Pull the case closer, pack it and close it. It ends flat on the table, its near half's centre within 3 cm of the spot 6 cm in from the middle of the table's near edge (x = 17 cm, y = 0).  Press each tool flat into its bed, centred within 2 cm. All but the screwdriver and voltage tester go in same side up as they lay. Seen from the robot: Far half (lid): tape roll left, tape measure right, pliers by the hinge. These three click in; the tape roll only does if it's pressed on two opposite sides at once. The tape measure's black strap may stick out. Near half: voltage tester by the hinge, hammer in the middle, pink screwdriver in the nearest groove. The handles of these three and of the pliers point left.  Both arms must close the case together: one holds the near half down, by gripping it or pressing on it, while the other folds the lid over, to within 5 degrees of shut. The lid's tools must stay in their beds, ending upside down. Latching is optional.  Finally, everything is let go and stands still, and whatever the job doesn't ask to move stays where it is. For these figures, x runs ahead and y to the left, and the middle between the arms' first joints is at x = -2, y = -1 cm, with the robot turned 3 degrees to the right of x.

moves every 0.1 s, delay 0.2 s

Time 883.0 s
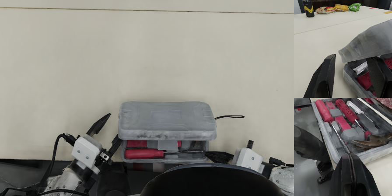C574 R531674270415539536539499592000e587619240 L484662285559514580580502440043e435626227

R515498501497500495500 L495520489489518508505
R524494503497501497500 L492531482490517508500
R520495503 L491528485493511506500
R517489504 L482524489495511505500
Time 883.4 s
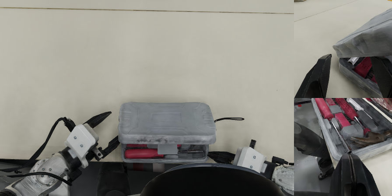C574 R536675270418546534539501592000e588617239 L484667283573529562564501423049e432622232

R520487502 L474522491496513505500
R519488502 L474520493497511505500
R515487502502500501540 L471510495498505503500
R513486502502500501540 L469503496
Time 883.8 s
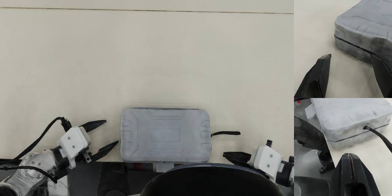C574 R542672270418546534539502592000e589613238 L478674281580535548551501414049e433624234

R513485502502500501527 L468498498
R509488503502500502508 L475499498
R506490503 L480496499499497502500
R504491503 L482494500499496502500
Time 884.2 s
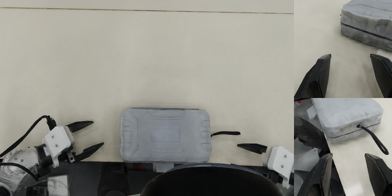C574 R546669270418546534539502592040e589610237 L470674280581535546549500413049e434625235

R503491503 L484493499499496502500
R502492503 L487494500499496502500
R501492503 L488495499499497502500
R501492503 L488496500499497502500
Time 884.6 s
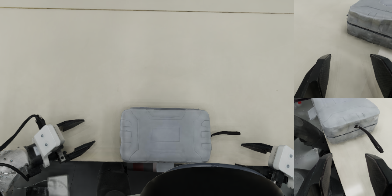C574 R547668270418546534539502592040e590609237 L466671281580535549552500415049e432622234

R502492503 L487496500499497502500
R502492503 L487496499499497502500
R501493503 L490498499499497502500
R500494503 L492500499
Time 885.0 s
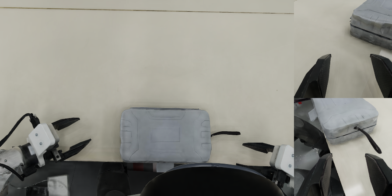C574 R548667270418546534539502592040e590608236 L464669281579535550554500416049e432620234

R500495502 L493501499
R501495503 L492502498
R500495503 L493502498
R500496502 L493502498
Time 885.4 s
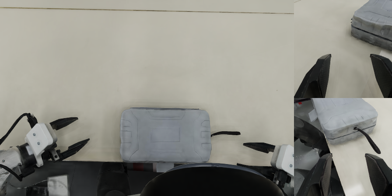C574 R548666270418545534539502592040e590608236 L464669281579535551554500416049e431620233

R500498501 L495501499
L496501499
L498501500
hold
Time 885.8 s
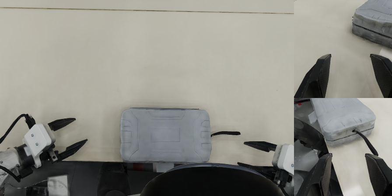C574 R548665270417544534539501592040e590608236 L463669281577537551555500417049e431619233

hold
hold
hold
hold
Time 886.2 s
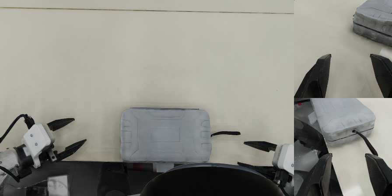C574 R548665270417544535539501592040e590608236 L462669281577537552555501417049e431619233

hold
hold
hold
hold
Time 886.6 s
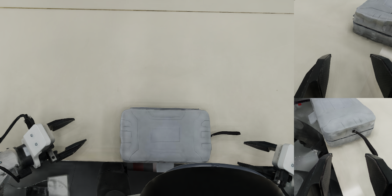C574 R548665270417544535539501592040e590608236 L462669281577537552555501417049e431619233

hold
hold
hold
hold
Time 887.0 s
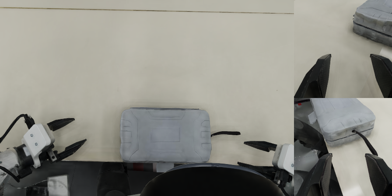C574 R548665270417544535539501592040e590608236 L462669281577537552555500417049e431619233

done
